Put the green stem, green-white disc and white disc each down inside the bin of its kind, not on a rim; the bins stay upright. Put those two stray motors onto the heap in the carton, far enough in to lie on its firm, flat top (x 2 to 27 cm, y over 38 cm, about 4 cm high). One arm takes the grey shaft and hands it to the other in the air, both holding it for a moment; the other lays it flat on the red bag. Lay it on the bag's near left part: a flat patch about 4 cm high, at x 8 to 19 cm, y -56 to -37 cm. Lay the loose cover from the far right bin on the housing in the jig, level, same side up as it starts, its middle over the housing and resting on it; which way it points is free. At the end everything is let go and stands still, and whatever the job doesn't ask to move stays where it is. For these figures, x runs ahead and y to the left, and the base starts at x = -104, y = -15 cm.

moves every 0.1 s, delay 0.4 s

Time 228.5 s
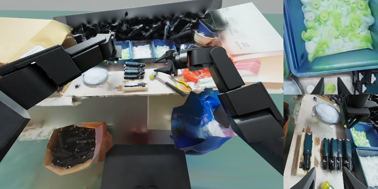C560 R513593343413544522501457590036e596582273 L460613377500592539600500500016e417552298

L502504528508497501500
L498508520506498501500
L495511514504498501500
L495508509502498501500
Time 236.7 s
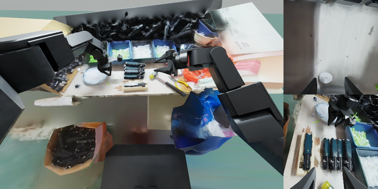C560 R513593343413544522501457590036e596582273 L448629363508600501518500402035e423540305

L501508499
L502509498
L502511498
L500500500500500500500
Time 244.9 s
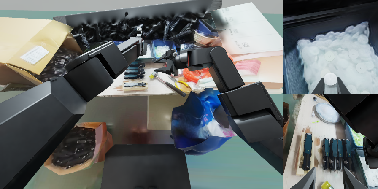C560 R513593343413544522501457590036e596582273 L495618400507577563599500489016e456555306

L502501499
hold
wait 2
L500501500500500500517
L500501500500500500517
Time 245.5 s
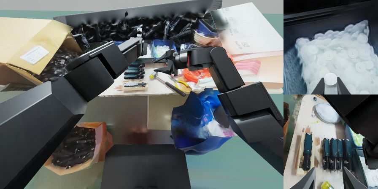C560 R513593343413544522501457590036e596582273 L495619399507577563599500489015e456555306

L500501500500500500510
hold
hold
hold
L499491498499497500500
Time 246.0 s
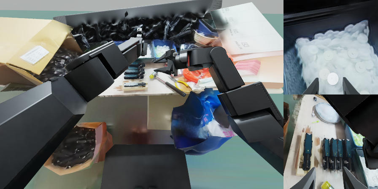C560 R513593343413544522501457590036e596582273 L495619399507577563599500489031e456555306

L497480496497495499500
L498463492496494497500
L487454489495490497500
L478464486497490497500
L477479482498491497500
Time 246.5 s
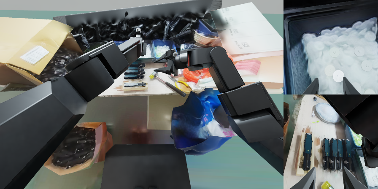C560 R513593343413544522501457590036e596582273 L494618398503580560600501494031e455555306

L481488484498493497500
L479500480497494498500
L474504477496492499500
L471503478496492500500
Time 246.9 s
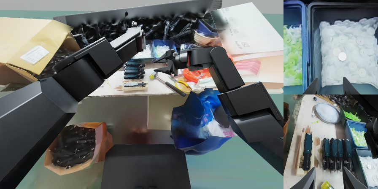C560 R513593343413544522501457590036e596582273 L488606389498586550599496512031e446556305

L471502478496492499500
L472501477497492499500
L472502477497492500500
L471503477496492500500
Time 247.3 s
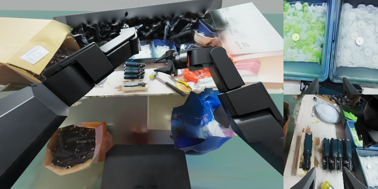C560 R513593343413544522501457590036e596582273 L481609381496590543597494523031e439559303

L471502477496492500500
L472503477497492500500
L471505476496492500500
L471506474495492500500
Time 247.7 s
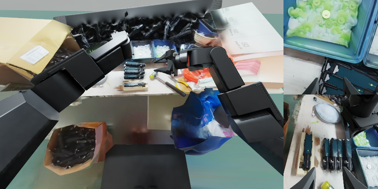C560 R513593343413544522501457590036e596582273 L472611370493594534593494537031e430562299

L471504476496492501500
L472507476496493500500
L473510476495493500500
L474511477495492500500
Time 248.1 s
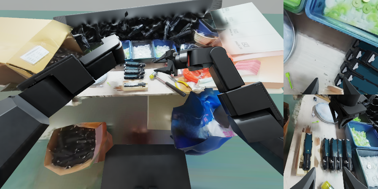C560 R513593343413544522501457590036e596582273 L462613360492597524586495550031e422563295

L481505487498495500500
L490509493
L495514496499499500500e498505496
L496516496e499505497
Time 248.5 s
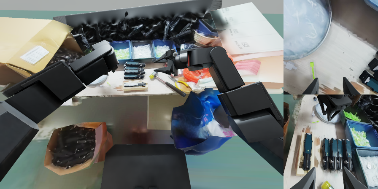C560 R513593343413544522501457590036e596582273 L453616350490598516579498561031e416564291

L492510500500498502500
L492511499
L494512498
L497510500499499500500
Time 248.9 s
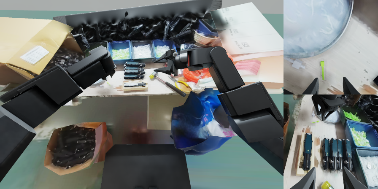C560 R513593343413544522501457590036e596582273 L451621347492599513577498563031e413566288

L498508500
L496508501
L497507500500499500500
L498505499
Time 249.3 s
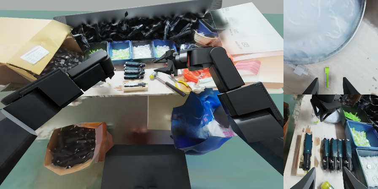C560 R513593343413544522501457590036e596582273 L449625346491599511576500565031e414568287

L498502500
L499501501
L499501501
L499501501
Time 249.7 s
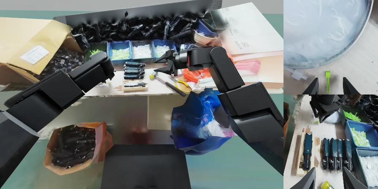C560 R513593343413544522501457590036e596582273 L448627346491599511576500565031e414569286

L498501501
L498501501
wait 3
L500503499
L500505498
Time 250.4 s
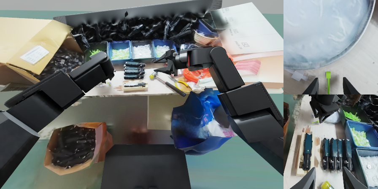C560 R513593343413544522501457590036e596582273 L448627346491599511576500565031e414569286

L500507496
L501507496
L501507498
L501507500
L501508500
L500509499
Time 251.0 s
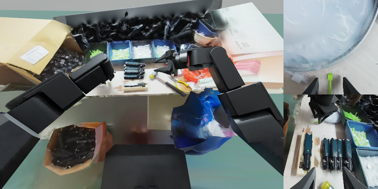C560 R513593343413544522501457590036e596582273 L448629345491599511575500566031e414571285

L500500500
L500500500500500500500
hold
hold
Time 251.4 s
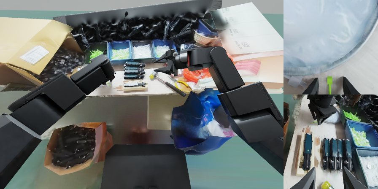C560 R513593343413544522501457590036e596582273 L448630346491599512575499566031e415572284

L500501500500500500495
L500501500500500500495
L500500500500500500492
L500501500500500500492
L500500500500500500492
L500500500500500500492
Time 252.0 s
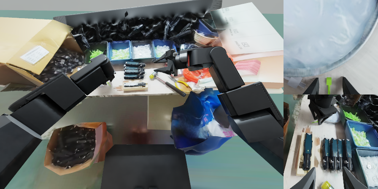C560 R513593343413544522501457590036e596582273 L448630346492599512575499566026e415572284

L500500501500500500492
L500500500500500500494
L499500501501500500495
L500500501500500500495
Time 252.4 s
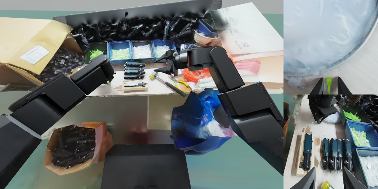C560 R513593343413544522501457590036e596582273 L448630346492599512575499566016e415572284

hold
hold
hold
L500488502502502501506
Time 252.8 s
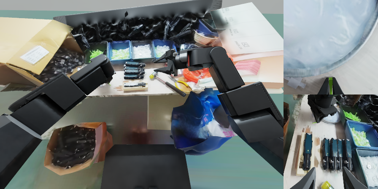C560 R513593343413544522501457590036e596582273 L448630346491599512575499566004e415572284

L500477503503504502500
L495462512507510503500
L486447528512513505500
L479456536513512505500
L482476535510511504500
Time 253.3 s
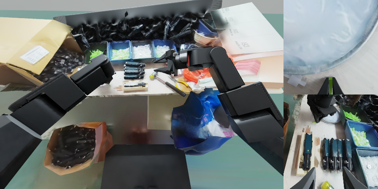C560 R513593343413544522501457590036e596582273 L449630345492599510576499565004e414571285

L481490531507509503500
L481495520504503503500
L476494521504501503500
L476491531507506503500
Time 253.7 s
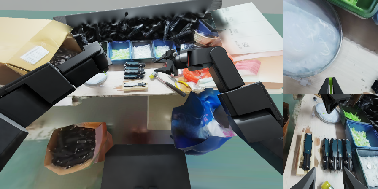C560 R513593343413544522501457590036e596582273 L446615355490596525586496550004e409562287

L472489536508506503500
L475492523504502502500
L475493522504502502500
L476492530506506503500
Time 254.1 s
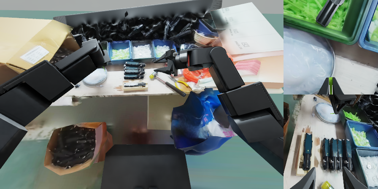C560 R513593343413544522501457590036e596582273 L442614364490594533592496538004e408561288

L471490534507505503500
L476491524505501502500
L477498522504502502500
L480503526505506502500
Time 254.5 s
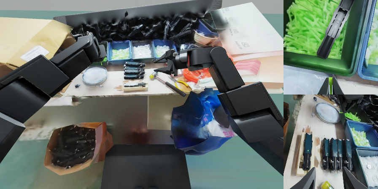C560 R513593343413544522501457590036e596582273 L437612375492590542596496527004e407559289

L476504526504504502500
L485502519503502501500
L495507510
L500511505501501500500
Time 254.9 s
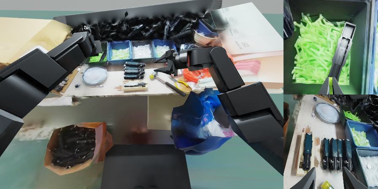C560 R513593343413544522501457590036e596582273 L430611385493586551598498517004e407556291

L501512503
L500512501
L500511501500500500500
L501510501
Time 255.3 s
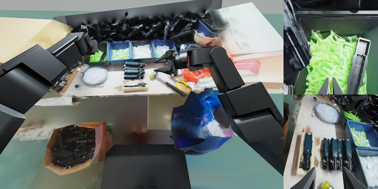C560 R513593343413544522501457590036e596582273 L424613391493584555599500514004e409554293

L501510501
L501510501500501500500
L501510501e505507500
L501507499
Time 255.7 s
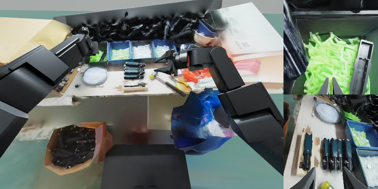C560 R513593343413544522501457590036e596582273 L423616393493583556599500513004e411554294

L501506498
L501506497
L500506497
L501505498
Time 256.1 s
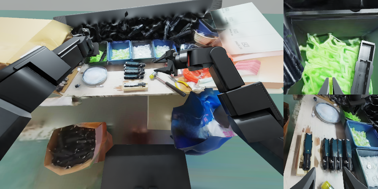C560 R513593343413544522501457590036e596582273 L424617394494582557599500512004e412555294

L501505498
L501505498
L501504499
L501502499
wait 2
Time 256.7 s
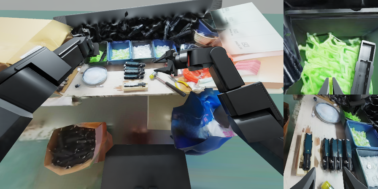C560 R513593343413544522501457590036e596582273 L424618394494582557599499512004e412556294

hold
L500500501500500500516
L500500500500500500516
L500500500500500500511
hold
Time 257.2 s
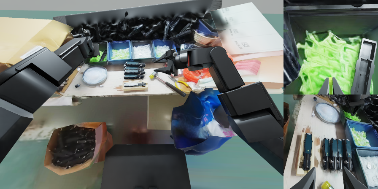C560 R513593343413544522501457590036e596582273 L424619393494582556599499512004e412556294

hold
hold
hold
L500490500501496500500
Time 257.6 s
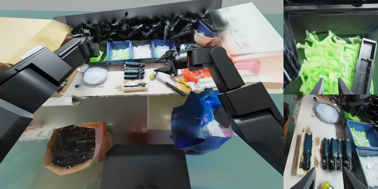C560 R513593343413544522501457590036e596582273 L424619393494582556599499512018e412556294

L500479500501493500500
L507467498502490500500
L506460495503486501500
L509469488504486501500
L509481481504485502500
L511498472502485501505
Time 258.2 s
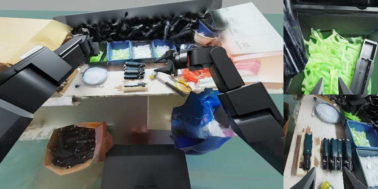C560 R513593343413544522501457590036e596582273 L424616392488584554598500522018e412556294

L515507467501486501505
L517508467501486501505
L523506469502487500500
L524506469502488501500e516521495
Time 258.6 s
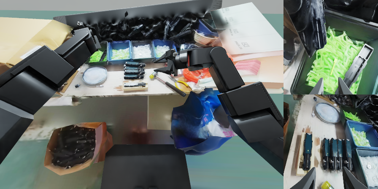C560 R513593343413544522501457590036e596582273 L424606385472582551588501547019e412558293

L521508468501487501500e516519496
L521513466500486498500
L517507469501486501500
L519524467500485499506
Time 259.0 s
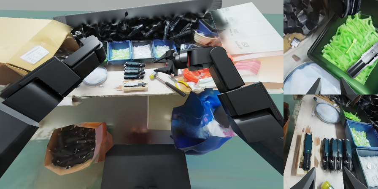C560 R513593343413544522501457590036e596582273 L426608371458580543572501569024e415565290

L515533474496489494506e533533478
L504513485495495498500
Re500495499 L495494486499491502500e544530471
Re500496499 L512509472501481493500e562529470
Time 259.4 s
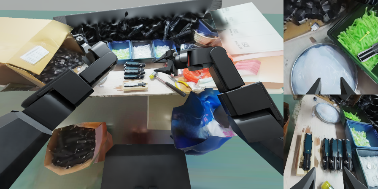C560 R513593343413544522501457590036e596582273 L432608359447576537556499583025e423575286

L521517464499484498500
R500499498 L514517475498490494500
L504511487500491498500
L498510490501490501500
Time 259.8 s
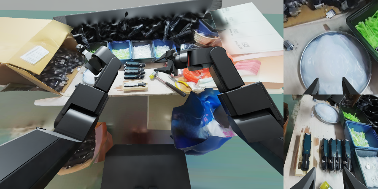C560 R513593343412543522502457590036e596582273 L433611352441576528543500590029e439589276

L503512492499492501500e524497497
L506508495499495500500e527497497
L511512497499497496500
L503509500500498499500
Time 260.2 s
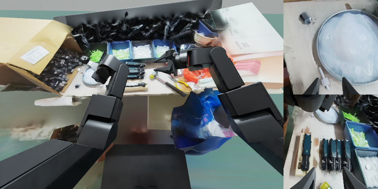C560 R513593343412543522502457590036e596582273 L438618342441579518528499596029e454596269

L499506501499498502500e506494503
L495504503499498502500e507494503
L502508500499498498500
L506505503500499499500
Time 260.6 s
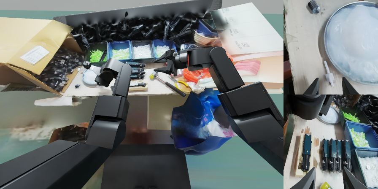C560 R513593343412543522502457590036e596582273 L440622340441579513520498598029e461597268

L503502505
L500496507e509493504
L499494506e510493503
L503496503
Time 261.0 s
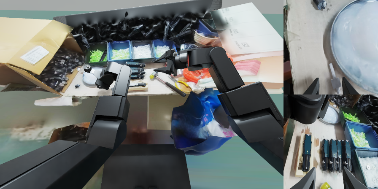C560 R513593343412543522502457590036e596582273 L438627338439579510516500599029e462597268

L505494505
R501498501 L504494505
R500498501 L503495505
L502495505
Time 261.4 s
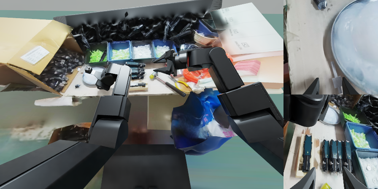C560 R512593342412543522501457590036e596582273 L438628338438578510516501599029e463596268

L501496503
L500498501
hold
hold
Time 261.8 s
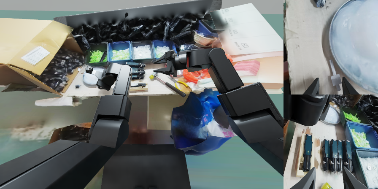C560 R512594342412543522501457590036e596582273 L438628339438578510516500599029e463596268

L500501500500499501500
L500504499
L501504500
L501504500e510499498
L500504500e510499498
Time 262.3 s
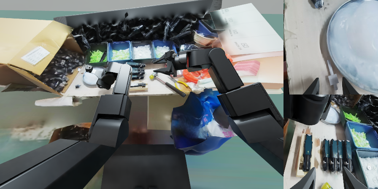C560 R512594342412543522501457590036e596582273 L438628339438578510516499599029e463596269

L504507498499498497500
Re500498501 L500502500e496498502
L498503500
L497505499
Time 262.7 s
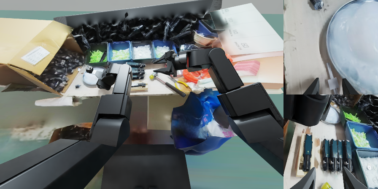C560 R512594342412543522501457590036e596582273 L438630339437577510516500599029e464596269

L500500500500500500500
L500500500
L498500500
L497500500
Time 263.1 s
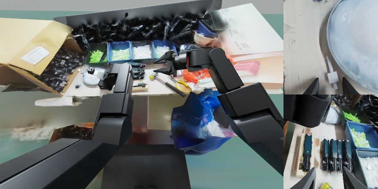C560 R512594342412543522502457590036e596582273 L440630339438578510514499599029e466595269

L498501500500500501495
L498500500500500501495
L499501499500500499491
L499500499500500500491
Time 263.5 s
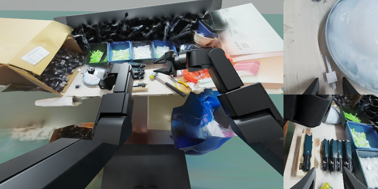C560 R512594342412543522501457590036e596582273 L440630340438578510514499599030e466595269

L498500499500500500491
L498500499500500500491
L498500500500501501492
L497500500500501501494
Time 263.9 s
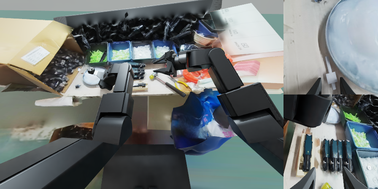C560 R512594342412543522501457590036e596582273 L440630340438578510514499599021e466595270

L497500498500500501495
L497500498500500501495
L498499500500500500495
L499494501501504501506
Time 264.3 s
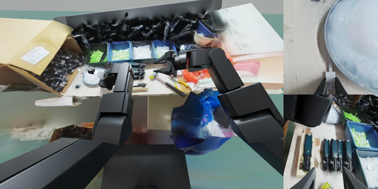C560 R512594342412543522501457590036e596582273 L440631340438578510514499599010e466595270

L500491500501507502500
L498487499502513505500
L494483497502516505500e492515473
L494480496503517505500e489515471
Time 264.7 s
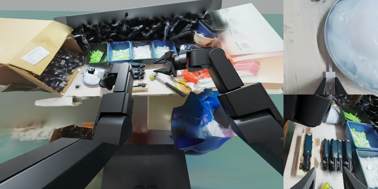C560 R512594342412543522501457590036e596582273 L440630340439578511515498599010e466596269

L498479497505515503500
L495475499505516506500
L494475499505517506500
L495483498504510504500e474504490
